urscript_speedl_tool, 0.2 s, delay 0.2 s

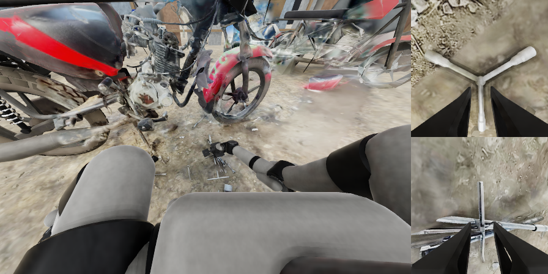R 54 690 497, -28 93 23, -37 -32 87, 32. L -360 725 354, 13 96 23, 87 0 -50, 27. Base. Camera 747, 0 72 70, 100 0 0

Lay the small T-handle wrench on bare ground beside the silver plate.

speedl(in_tool([0.000, 0.000, 0.000, 0.00, 0.00, 0.00]), a=5) # right
rq_move(165) # right
speedl(in_tool([0.063, 0.053, -0.058, -0.10, 0.07, 0.03]), a=5) # left
rq_move(175) # left
set_base([0.000, 0.000, 0.00])
